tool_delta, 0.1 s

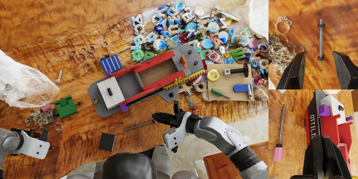R 65 723 83, -83 49 26, -21 -72 66, 0. L -315 786 2, 13 99 -3, -30 1 -96, 36. Camera 846, 0 97 23, 100 0 0

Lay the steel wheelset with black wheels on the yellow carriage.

R504497501501502501500 L497504503499499498501
